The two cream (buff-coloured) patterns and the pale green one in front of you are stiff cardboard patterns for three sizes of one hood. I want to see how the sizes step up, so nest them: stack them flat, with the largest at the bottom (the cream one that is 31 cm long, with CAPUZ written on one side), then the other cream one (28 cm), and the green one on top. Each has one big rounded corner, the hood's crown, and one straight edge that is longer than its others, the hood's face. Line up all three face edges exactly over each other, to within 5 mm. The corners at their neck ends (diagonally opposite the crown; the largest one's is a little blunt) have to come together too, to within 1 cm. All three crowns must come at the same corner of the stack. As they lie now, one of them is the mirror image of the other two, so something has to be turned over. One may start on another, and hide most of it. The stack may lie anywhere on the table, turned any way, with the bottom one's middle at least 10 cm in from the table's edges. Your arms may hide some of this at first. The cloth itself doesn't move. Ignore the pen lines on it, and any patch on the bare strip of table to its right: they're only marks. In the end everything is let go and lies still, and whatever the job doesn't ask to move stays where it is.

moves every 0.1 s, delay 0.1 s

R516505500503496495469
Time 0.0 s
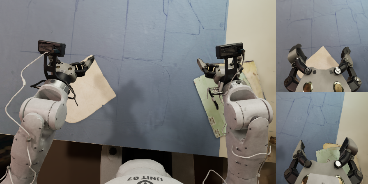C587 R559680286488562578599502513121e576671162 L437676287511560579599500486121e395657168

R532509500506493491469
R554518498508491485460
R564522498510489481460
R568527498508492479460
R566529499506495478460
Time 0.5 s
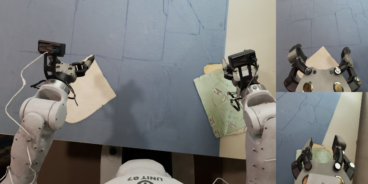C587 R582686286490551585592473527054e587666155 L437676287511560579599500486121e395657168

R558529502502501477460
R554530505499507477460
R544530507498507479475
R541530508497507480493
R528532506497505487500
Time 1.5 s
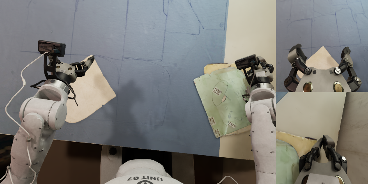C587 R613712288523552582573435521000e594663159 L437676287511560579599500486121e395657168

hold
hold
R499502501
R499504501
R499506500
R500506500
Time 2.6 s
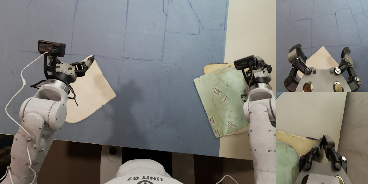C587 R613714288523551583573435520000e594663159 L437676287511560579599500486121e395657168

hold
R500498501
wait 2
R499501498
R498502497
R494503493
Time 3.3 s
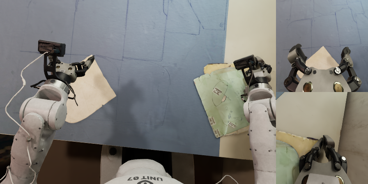C587 R613714288523552583573435520000e593663159 L437676287511560579599500486121e395657168

R490504490
R487504488
R488503488
R488502489
R488503488
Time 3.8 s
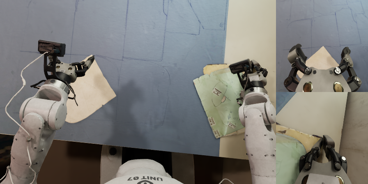C587 R608714285523551583573434520000e592663155 L437676287511560579599500486121e395657168

R491504491
R493504492
R492504492
R492504492
R493504493
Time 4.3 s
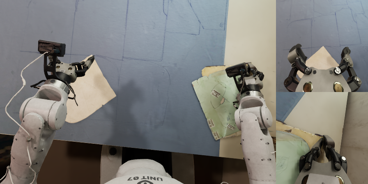C587 R605714282523551583573434520000e591663152 L437676287511560579599500486121e395657168

R494504493
R493504493
R493504493
R494504494
R496504495
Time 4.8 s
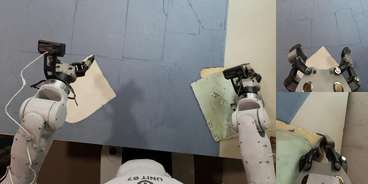C587 R603714280523551583573434520000e591663150 L437676287511560579599500486121e395657168

R497504496
R498504497
R498503497
R498503497
R498503497
R499503498
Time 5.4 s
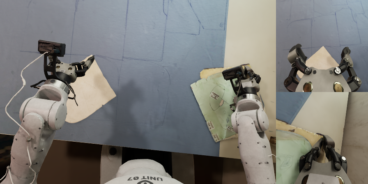C587 R602714279523551583573434520000e590663149 L437676287511560579599500486121e395657168

R499503498
R498505497
R496506495
R493507491
R489508486
R485508482
R484508481
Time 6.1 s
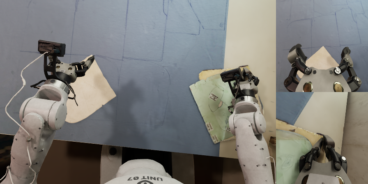C587 R600714277524550583572434519000e589662148 L437676287511560579599500486121e395657168

R488508485
R490508486
R490508487
R490508487
R491508488
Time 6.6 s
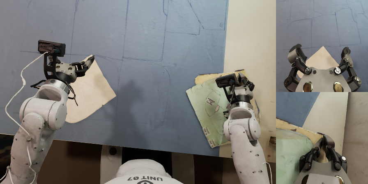C587 R596714272524549584572434519000e588661143 L437676287511560579599500486121e395657168

R493508490
R493508490
R493508490
R492507489
R493507491
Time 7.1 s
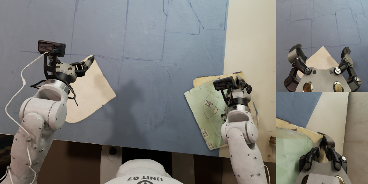C587 R594714269524550584572434519000e587661141 L437676287511560579599500486121e395657168

R495507493
R497507495
R497507495
R497507495
R497507495
R497507496
R497507496
R497507496
R496507494
R495507492
R491507487
R488507484
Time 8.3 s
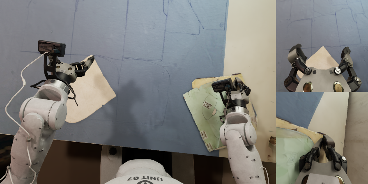C587 R592714267524550583572434519000e587660139 L437676287511560579599500486121e395657168

R485507480
R483507478
R483507477
R483507477
R483507477
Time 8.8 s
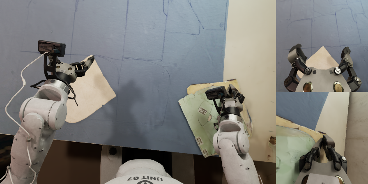C587 R585714259524549584572434519000e584657133 L437676287511560579599500486121e395657168

R483507477
R483507477
R483508477
R483508476
R483509477
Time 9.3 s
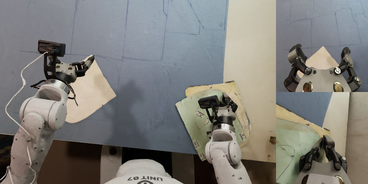C587 R579713252524549584572433518000e582654127 L437676287511560579599500486121e395657168

R488509483
R490509485
R500500500500500500500
R500500500
R501499501
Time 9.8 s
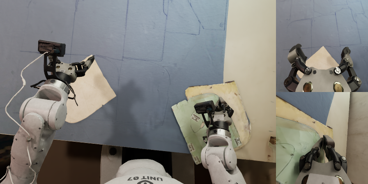C587 R576713248524549584573434518000e581652125 L437676287511560579599500486121e395657168

hold
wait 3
R502501499
R502503498
R503503494
R504503491
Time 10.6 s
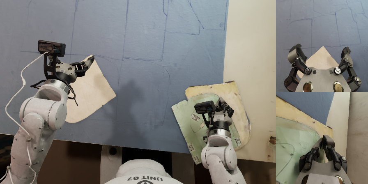C587 R576713248524549584573434518000e581652124 L437676287511560579599500486121e395657168

R504503488
R504503488
R504503488
R504503488
R504503488
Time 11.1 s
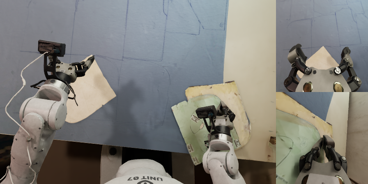C587 R577713243524548584572433518000e582648121 L437676287511560579599500486121e395657168

R504503488
R504503487
R504503488
R503503492
R503503492
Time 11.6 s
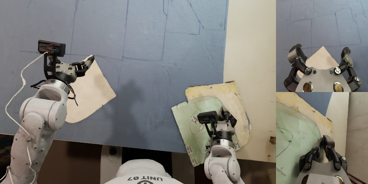C587 R579713238524548584572433518000e583645118 L437676287511560579599500486121e395657168

R503503492
R503503491
R502503491
R503503491
R502503492
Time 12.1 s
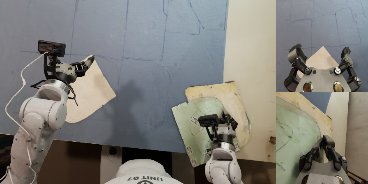C587 R579713235524548584572433518000e583643117 L437676287511560579599500486121e395657168

R502503495
R501503497
R501503498
R501503498
R501503498
R501503498
R501503498
R501503498
R499491501498500502500
R497479504497501504500
R488474521496502511500
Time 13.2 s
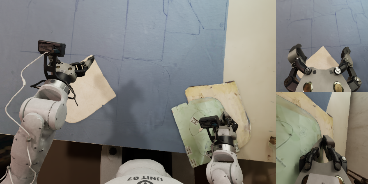C587 R579711234523553582575436520000e583644118 L437676287511560579599500486121e395657168

R480476535494503517500
R476479548493504521500
R474484554491506522500
R475485556490507521500
R474484556489506519500
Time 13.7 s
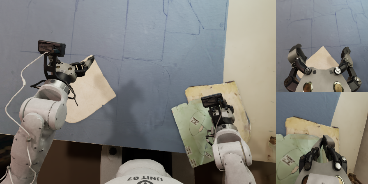C587 R567707252506574567594473522000e581657133 L437676287511560579599500486121e395657168

R477488552489506516500
R479491550490506514500
R485504536493505509500
R492514524497503505500
R496518510
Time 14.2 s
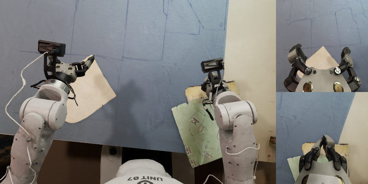C587 R560708269495584554598495517000e574671158 L437676287511560579599500486121e395657168

R499514506
R500506504
R501501502e504499502
R500498502e504499502
R501498502
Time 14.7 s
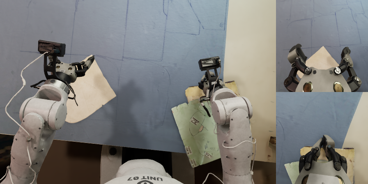C587 R559714271494585552599497517000e573672160 L437676287511560579599500486121e395657168

R501497503
R501497503
R501498502
R501498502
R501499501
hold
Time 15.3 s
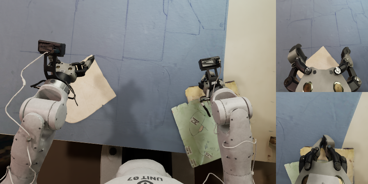C587 R559713271494585553599497516000e574671160 L437676287511560579599500486121e395657168

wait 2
R500502501
R500504501
R500506500
R500507499
R499508499
R499509498
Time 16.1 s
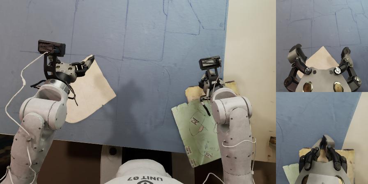C587 R560715272494584554599497516000e574671160 L437676287511560579599500486121e395657168

R499509497
R499509497
R499511496
R500500500500500500500
R500500500
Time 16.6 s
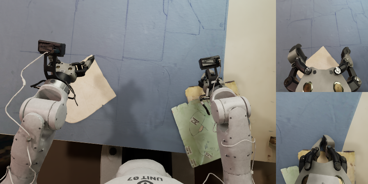C587 R560715273494583556599497516000e574671160 L437676287511560579599500486121e395657168

R500500499
hold
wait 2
R499502498
R499504497
R500504493
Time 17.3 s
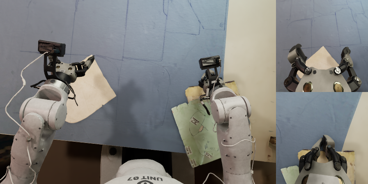C587 R560715273494583555599497516000e574671160 L437676287511560579599500486121e395657168

R501504489
R502505486
R502505486
R502505485
R502505485
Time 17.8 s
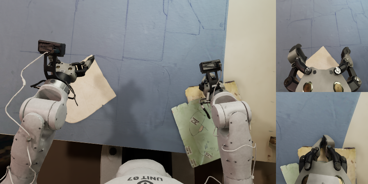C587 R560715269494583556599497516000e574670155 L437676287511560579599500486121e395657168

R502505485
R502505484
R502506484
R502506484
R502506488
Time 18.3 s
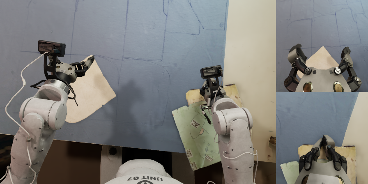C587 R561715265494582557599497516000e574669151 L437676287511560579599500486121e395657168

R502507488
R502507488
R502507487
R501507486
R501507486
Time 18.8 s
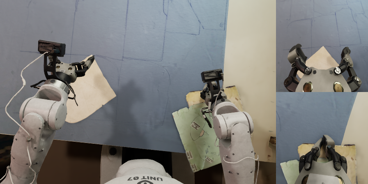C587 R561715261494582557599497516000e575668147 L437676287511560579599500486121e395657168

R501507488
R501507491
R501507493
R501507493
R501507493
R501507493
R501507494
R501507494
R501507494
R500502495
R500497497
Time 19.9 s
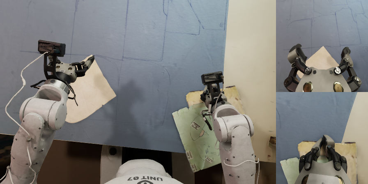C587 R561715260494582556599497516000e575667146 L437676287511560579599500486121e395657168

R499495505
R498494515
R497498518
R497503516
R498506509
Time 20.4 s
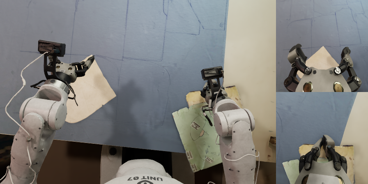C587 R561713264494583555599497516000e575669151 L437676287511560579599500486121e395657168

R499507504
R499507500
R499507498
R499506495
R500507492
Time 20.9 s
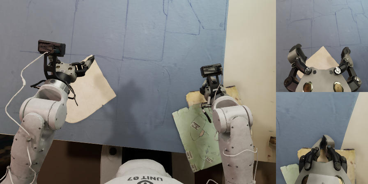C587 R561715266494583556599496516000e575670152 L437676287511560579599500486121e395657168

R500507489
R501507487
R501507486
R501507486
R501507485
